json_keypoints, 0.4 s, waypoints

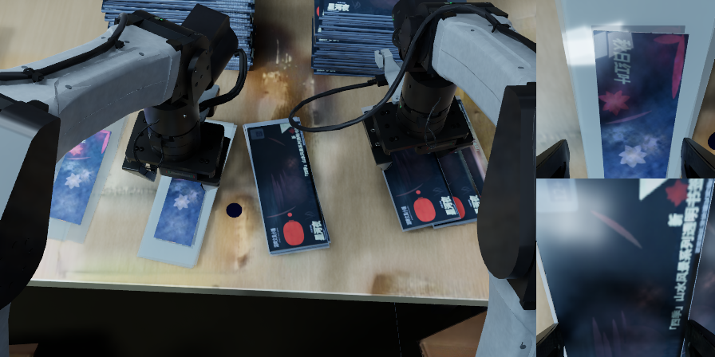R 398 -217 32, 1 -12 -99, 22 -97 12, 74. L 346 83 36, 0 2 -100, -14 -99 -2, 68. Camera -1 -7 714, 46 -3 -89, 3 -100 5
{"right": {"points": [397.1, -202.0, 150.7, 387.5, -171.0, 25.9, 408.8, -262.3, 37.3]}, "left": {"points": [346.9, 80.0, 156.2, 340.1, 39.1, 35.4, 352.7, 126.1, 37.1]}}

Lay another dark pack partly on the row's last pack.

{"right": {"points": [398.2, -208.6, 143.8, 390.0, -181.8, 19.0, 410.7, -267.3, 30.8]}, "left": {"points": [345.0, 74.9, 141.8, 336.6, 32.2, 21.6, 348.8, 119.2, 22.0]}}
